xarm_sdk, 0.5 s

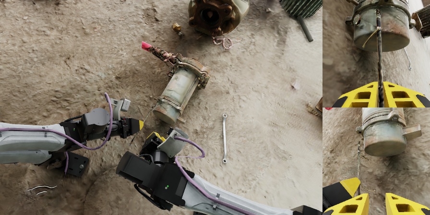R 152 -12 158, 76 17 -63, -16 -89 -44, 17. L 201 71 84, 55 -73 -40, -17 -57 81, 5. Camera 0 -13 747, 40 4 -91, 30 -95 9
right.set_servo_cartesian([152.1, -11.7, 158.0, -145.3, -40.1, -34.3])
right.set_gripper_position(154)
left.set_servo_cartesian([201.2, 71.3, 84.3, 116.3, -26.1, 24.7])
left.set_gripper_position(41)

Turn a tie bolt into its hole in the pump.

right.set_servo_cartesian([147.3, -25.0, 152.6, -150.8, -42.1, -30.1])
right.set_gripper_position(161)
left.set_servo_cartesian([203.2, 67.0, 93.7, 114.3, -26.1, 25.1])
left.set_gripper_position(0)
